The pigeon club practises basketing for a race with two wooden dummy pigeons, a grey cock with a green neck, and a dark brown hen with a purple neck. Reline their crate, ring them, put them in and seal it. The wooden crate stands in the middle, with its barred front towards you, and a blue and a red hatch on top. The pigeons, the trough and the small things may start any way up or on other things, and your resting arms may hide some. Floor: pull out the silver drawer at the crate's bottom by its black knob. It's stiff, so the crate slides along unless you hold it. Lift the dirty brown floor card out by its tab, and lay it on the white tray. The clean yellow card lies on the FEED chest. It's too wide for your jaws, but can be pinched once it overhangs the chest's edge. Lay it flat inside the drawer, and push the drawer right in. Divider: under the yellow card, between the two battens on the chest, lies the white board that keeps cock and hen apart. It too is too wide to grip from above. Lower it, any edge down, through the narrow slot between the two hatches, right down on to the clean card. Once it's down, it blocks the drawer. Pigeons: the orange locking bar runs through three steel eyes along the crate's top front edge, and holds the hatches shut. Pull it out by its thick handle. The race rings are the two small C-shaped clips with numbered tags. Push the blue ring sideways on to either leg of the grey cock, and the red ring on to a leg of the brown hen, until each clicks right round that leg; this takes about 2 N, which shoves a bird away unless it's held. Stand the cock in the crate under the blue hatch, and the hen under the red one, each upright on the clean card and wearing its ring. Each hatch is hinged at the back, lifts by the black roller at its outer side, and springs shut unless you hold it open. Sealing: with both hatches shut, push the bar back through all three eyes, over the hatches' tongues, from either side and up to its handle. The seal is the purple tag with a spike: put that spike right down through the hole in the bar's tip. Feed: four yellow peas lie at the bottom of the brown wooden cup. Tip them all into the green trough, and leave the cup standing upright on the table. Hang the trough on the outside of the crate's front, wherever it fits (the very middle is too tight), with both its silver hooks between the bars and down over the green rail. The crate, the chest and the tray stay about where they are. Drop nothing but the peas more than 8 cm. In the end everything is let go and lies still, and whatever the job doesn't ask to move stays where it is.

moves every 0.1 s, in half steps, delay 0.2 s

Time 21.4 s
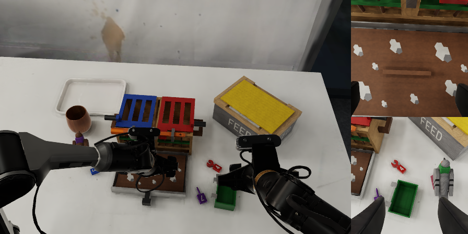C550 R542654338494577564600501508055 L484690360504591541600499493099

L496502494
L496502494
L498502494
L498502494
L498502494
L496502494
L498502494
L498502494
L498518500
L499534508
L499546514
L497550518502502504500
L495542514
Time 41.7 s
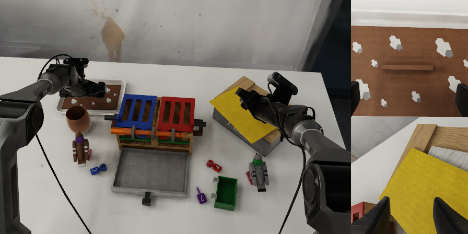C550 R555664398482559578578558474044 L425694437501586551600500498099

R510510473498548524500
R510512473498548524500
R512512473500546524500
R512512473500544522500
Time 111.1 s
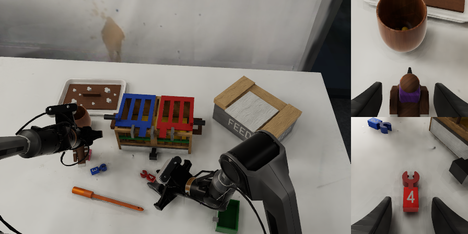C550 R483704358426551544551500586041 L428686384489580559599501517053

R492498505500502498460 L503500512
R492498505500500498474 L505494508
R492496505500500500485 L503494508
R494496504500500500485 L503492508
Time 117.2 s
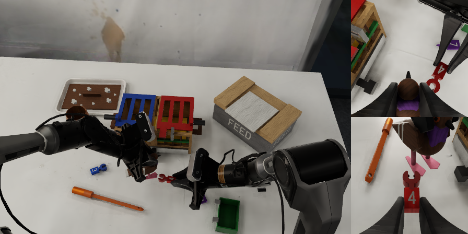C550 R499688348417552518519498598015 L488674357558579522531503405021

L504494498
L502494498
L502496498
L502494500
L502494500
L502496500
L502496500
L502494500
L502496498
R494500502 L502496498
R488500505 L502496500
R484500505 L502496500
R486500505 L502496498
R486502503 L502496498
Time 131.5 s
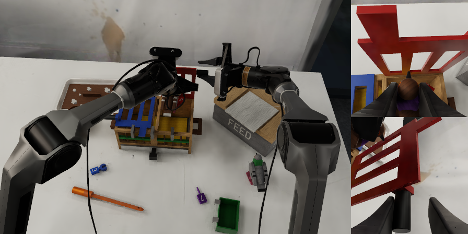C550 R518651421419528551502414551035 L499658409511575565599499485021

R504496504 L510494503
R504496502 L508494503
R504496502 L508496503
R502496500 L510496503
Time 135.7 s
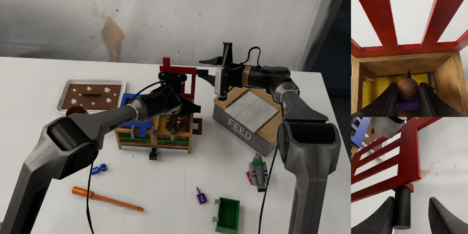C550 R519651421420529552502414551035 L503683409510580559599500483021

L490514503
L488510503498498502519
L488508503498498502519
L488506503498498502514
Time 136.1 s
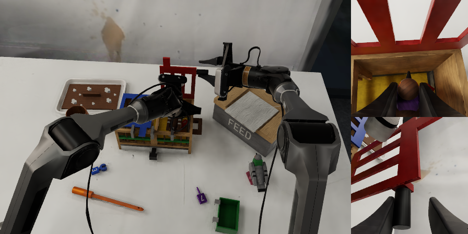C550 R519651421420529552502414551035 L503684409511580559599499483024

L488506503
L490508501
L488508501
L487490489
L484474477
L482460453
L481452437
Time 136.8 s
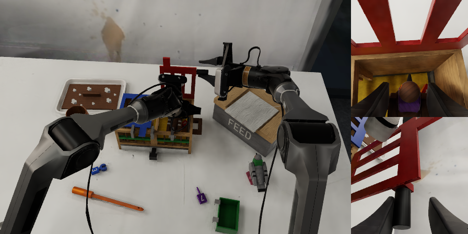C550 R519651421420529552502414551035 L502683409511580559599499483038

R499500490 L484460419494498502500
R498502480 L483470411494498502500
R498502474498500500500 L479476409494496504500
R499502482 L479486437496496504500
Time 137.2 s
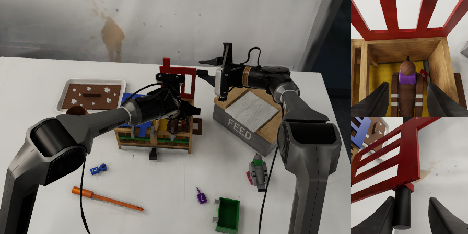C550 R519651420420529552502414551035 L502675398512580559598498482038

R498506476 L473488438496496504500
R496510468496500502500 L468488430496496504500
R495512462494498502500 L464486419496496504500
R496510472 L471490440496496504500
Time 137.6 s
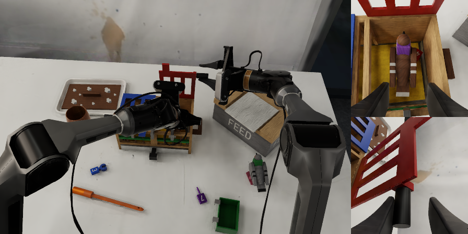C550 R519651416420529552503415552035 L500671387511581558599498483038

R494516470494498500500 L465490441498496504500
R491524461492498501500 L457492433498496506500
R488530455492498501500 L448492422498496506500
R489526467494496500500 L461494441
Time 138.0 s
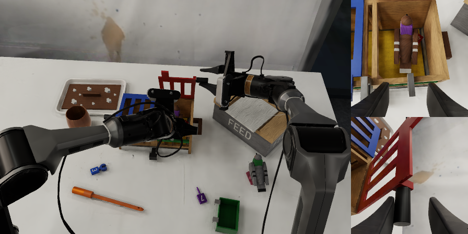C550 R519652411420530552504416554035 L497668377512580558598498483038

R489538461492496501500 L471500468498496504500
R488552449490496501500 L479504490498496504500
R487568443488496501500 L480508496498496506500
R485574443488496501500 L480508496496496506500
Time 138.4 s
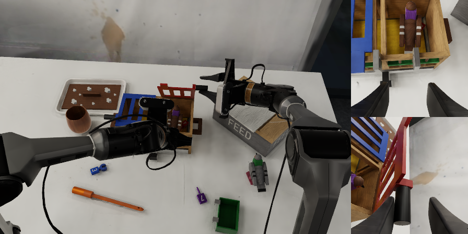C550 R519655405420531552504417556035 L494666370512580559598498483038

R484574451488496501500 L480506496496496506500
R485570459488494501500 L480506496496498506500
R484552471492494501500 L482506495
R484550477492494503500 L484506495
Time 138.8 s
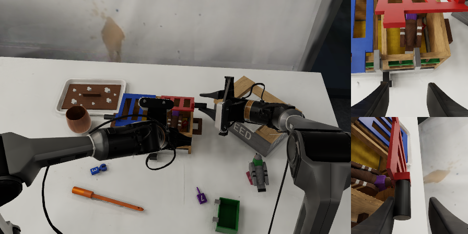C550 R519665397421533551505420560035 L494666370512580559598498483038

R482554479490494503500 L483506493496496504500
R482550479490494503500 L483508493496496504500
R480546479490492503500 L484506495
R480540477492492503500 L482506495
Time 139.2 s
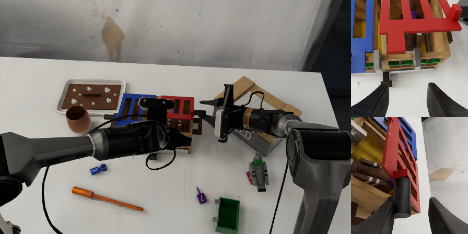C550 R519670396421534551505421561035 L494666370512580559598498483038

R480534479494492502500 L482506495498498504500
R480532479494492502500 L482506495498498504500
R480532477492492503500 L482508495496496504500
R480532477492492503500 L482508495496496506500
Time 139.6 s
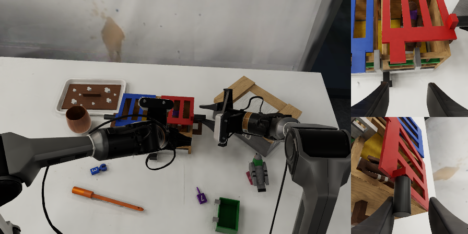C550 R519672395421535551505421562035 L494666370512580559598498483038

R480534477492492505500 L484506495496496506500
R480536477492492505500 L484506495498496504500
R480532477492492505500 L484506497
R480526479494492502500 L484506497
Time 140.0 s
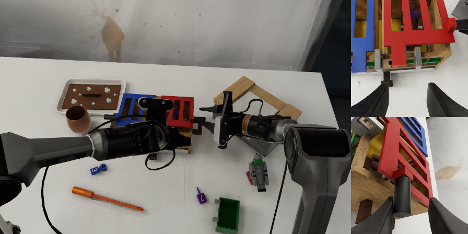C550 R519675395421535551505422562035 L494666370512580559598498483038

R480522479494492502500 L482506495496498506500
R480520481494492502500 L482508495496498506500
R480518481494492504500 L482506497496498506500
R480518481494492504500 L484506495496498504500
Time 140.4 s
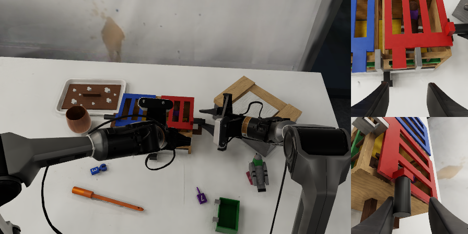C550 R519676394421535551505422562035 L494666370512580559599498483038

R480518481494492502500 L484506495496498504500
R480518481494492502500 L484508495496496504500
R480518481494492502500 L483506493496496504500
R480518481494492502500 L485506493496496504500
R480518481494492502500 L484508495496498506500
R480518481494492502500 L484506495496498504500
R483516485494492502500 L484506495496498504500
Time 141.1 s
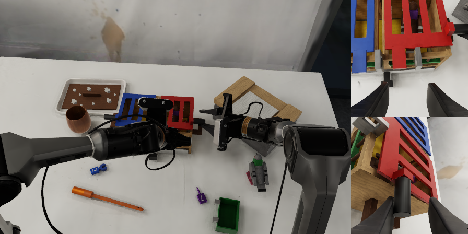C550 R519676394421535551505422563035 L494666370512580559598498483038

R487512489496494502500 L484506495496496504500
R493508492 L484508495496496504500
R496508494 L484506495496496504500
R496508494 L486506495496498504500
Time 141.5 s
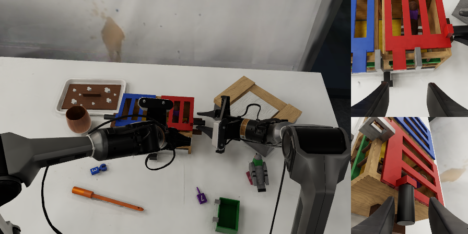C550 R517677393420535548505423564035 L494666370512580559598498483038

R498508496 L483506493496498506500
R498508496 L485506493496498504500
R498508494 L484506495496496504500
R498508494 L484506495496496504500
R498508496 L484506495496496504500
R498506496 L486506495496498504500
R498508494 L486506495
R498508494 L486506495496496504500
R496506494 L486506495498498504500
R498506494 L490504497
R498508496 L490504499
R498508496 L492502499498498502500
R496508494 L490504499
R498506494 L490504499
R498508496 L490504499
R498508496 L490504499
R498506494 L490504499
R498506494 L490504499
R498506494 L490504499
R498506494 L490504497
R496506494 L492504497
R498506496 L492504497
R498506496 L492504497
R498506498 L492504497
R498506498 L492504497
R500504498 L492504497
R500504498 L494504496
R500504498 L494504496
R498504498 L496504498
R498504498 L496502498
R498504498 L496502498
R500504498 L498502498
R500504498 L498502498
R500504498 L498502498
L496502498
L496502498
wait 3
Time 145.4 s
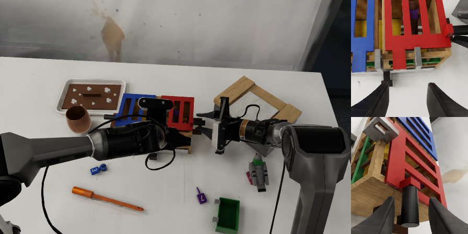C550 R517678392419535547504424564035 L494666370512580559599498483038

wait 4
R521492486 L486508499506514504500
R544482474 L470514496511526507500
R560476467500510498518 L462518499515536509500
R566472467502518496518 L462516503517542509500
R552480472501530492509 L462514503517544507500
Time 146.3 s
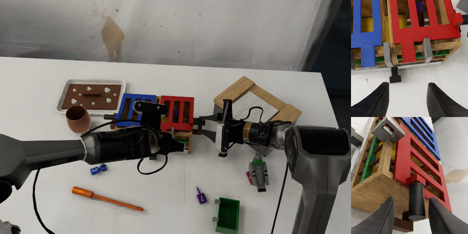C550 R522677388420536547505425566044 L488669368513580559596503474038

R543488481503538488500 L462516503517544507500
R541492487503544484500 L460518501516544505500
R541494489503546482500 L458520499516546505500
R541494485501546482500 L454522496514546505500
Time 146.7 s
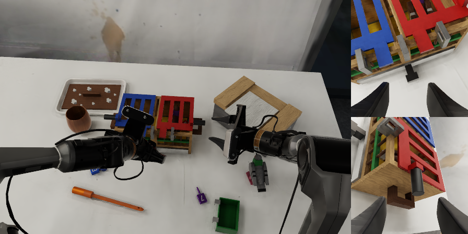C550 R529675383431540560513425565052 L479673367523576561588511453038

R543494483500546480500 L449524494514546505500
R543496483499542482500 L443526492512544505500
R541496483497538482500 L439528491510544503500
R537496485497532486500 L445526490508540501500
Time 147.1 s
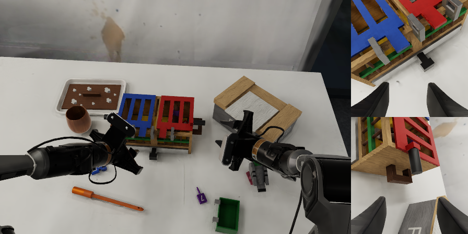C550 R534674379451546574520423561052 L468678366534573559574518436038

R535496483495530488500 L445528488506536498500
R537496481493528489500 L443530486502530494500
R536496479491528489500 L439530485500530494500
R527498486493520492500 L463520489500522494500
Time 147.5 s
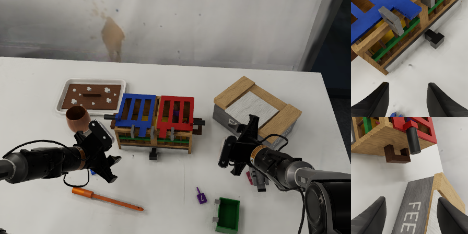C550 R539674377467551579525424559052 L456683365544571555562520424038

R527500484490522497500 L463526485493518489500
R529498480488524499500 L453534486488514481500
R532498475486526497500 L443538484486514477500
R538498471482530501500 L448542482486514471500
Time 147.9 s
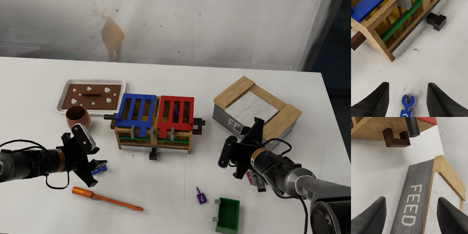C550 R543674374478556580531426560052 L446686365551570550557517419038

R540500467478532506500 L454542482487510467500
R539500465475536512500 L475542488492508475500
R537498465473536516500 L494538496497506484500
R534492469476534522500 L502524500499504490500
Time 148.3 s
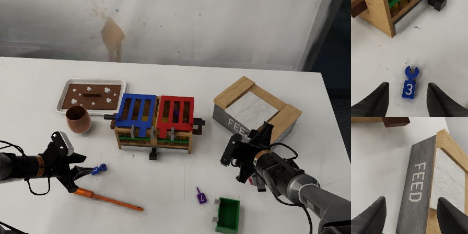C550 R549675369490564576544434562052 L437694362562565543555503417038

R530488474478532524500 L504508504501500492500
R530488478478532528500 L504500506501500492500
R528488478478528530500 L504498504499500492500
R524488478482526531500 L504498504500498494500
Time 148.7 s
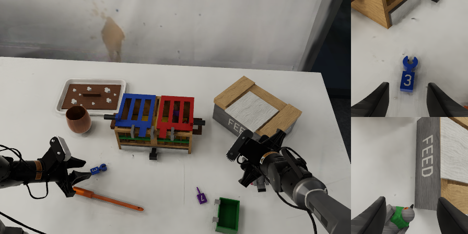C550 R554675363495574567562450560052 L437697361564565542553503415038

R520488478484524531500 L504496504500498494500
R519488480487524533500 L506498504500500494500
R517486483487524533500 L506498502500500494500
R517484485489524535500 L506498502500500494500
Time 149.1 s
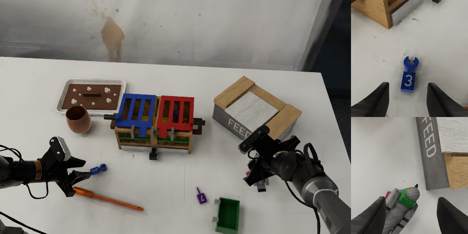C550 R559675359492580559579469553052 L437697362564565542553502415038

R515484485491522537500 L506498502500500494500
R513490489495522537500 L506498502500500494500
R510494493497522536500 L506498502500500494500
R502500502500514526500 L504498502500500494500
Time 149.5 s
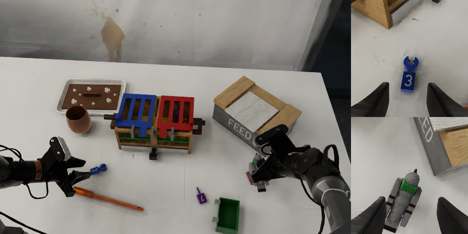C550 R562675356485582555591489540052 L437697362564564542553503415038

R494508506499506514500 L504498502
R490512507499500508500 L504498502
R493514509 L504498502
R495512510 L504498502
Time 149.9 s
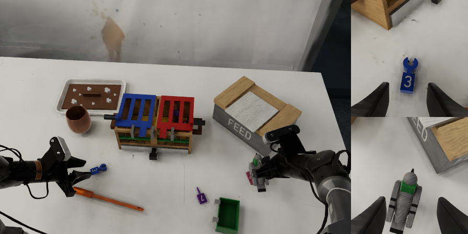C550 R563676357481581556594499533052 L437697362564564542553502415038

R496506506 L504498502
R496502504 L504498502
R496500502 L502498502
R496500500
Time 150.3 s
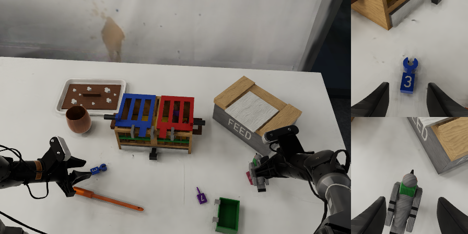C550 R563677358481580556594500533052 L437697362565564542553502415038

R496500500
R496500500
R496500500
R496500500
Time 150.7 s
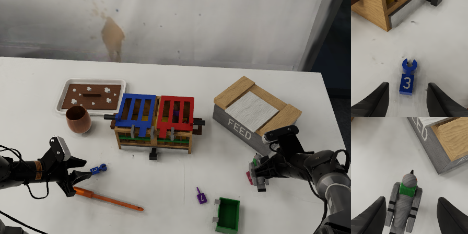C550 R563677358480580556594500533052 L438697362565563542553501415038

R496498500
R496498500
R496500500
R496498500
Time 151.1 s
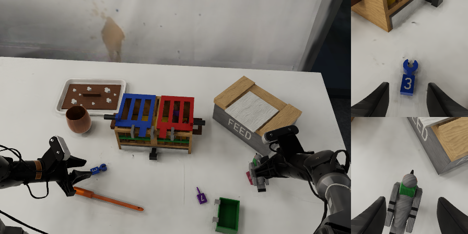C550 R563677358480580556594500533052 L437696362566563542553501415038

R496498500
R493514513 L502518504498512500500
R488528523 L503536508498524500500
R486536531 L509538507500522500500
R487538533 L516528505500514502500
R490532529 L520518504502506500500
R492526523 L521514506
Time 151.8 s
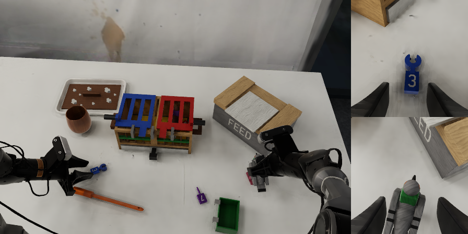C550 R561683362480581556594500534052 L438702363569563535545500411038

R493518519 L512510505
R493516517 L508506503
R495508512 L504502502500500502462
R497502508 L504500502500502502462
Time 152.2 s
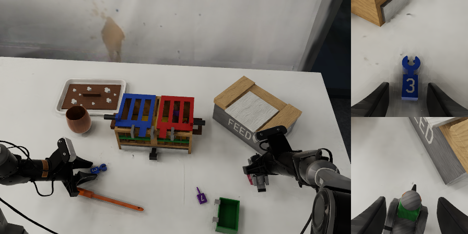C550 R560687365480581555594500533052 L440704364570562535545500411038

R496496504 L504500500500502502477
R496496504 L502500500500502502486
R496496504 L502502498500500502486
R496496504 L502502498500500502486
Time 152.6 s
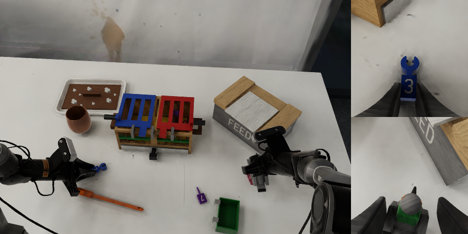C550 R560688366480581556594500533052 L440704364570562535545500411015

R496496504500498500460 L504482498
R496496504500498500460 L504464496
R498496504500498500462 L524458474498504502490
R500496504500498500475 L542462453498508502490
R500494504502498500475 L537478457498506502490
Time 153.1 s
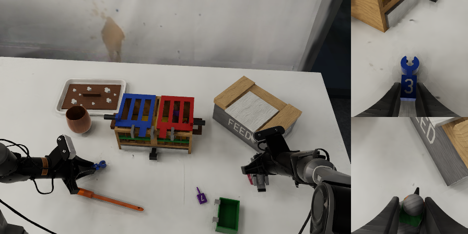C550 R560688366480581555594500533025 L441699365570562536545501411015

R500494504502498500475 L540492451498506502490
R498496504 L546496448500506502490
R498496504 L548496446
R498496504 L531498465
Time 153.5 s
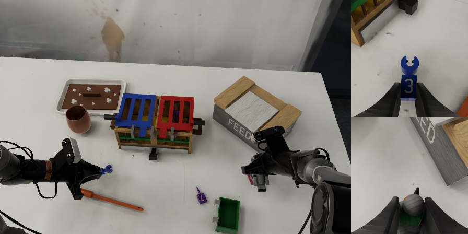C550 R560688366480581555594500533025 L449696356572562532541499409015

R500496504 L513500485
R498476504 L502500494
R496454504 L498502496
R466450505502488500490 L498502494
